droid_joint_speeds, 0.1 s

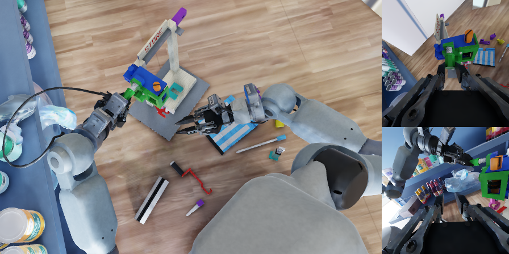R joints -98 52 42 115 43 -11 -49, 343 -143 399, 54 82 -17, 76 -56 -33, 28. L joints 34 -79 -4 -100 29 37 74, 515 -100 421, 30 -71 -64, -95 -16 -26, 23. Camera 116 44 1433, 19 -20 -96, -72 -69 0

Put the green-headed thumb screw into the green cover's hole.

[0.00, 0.00, 0.00, 0.00, 0.00, 0.00, 0.00, 0.71, -0.01, -0.02, 0.03, 0.02, 0.00, 0.02, -0.02, 1.00]
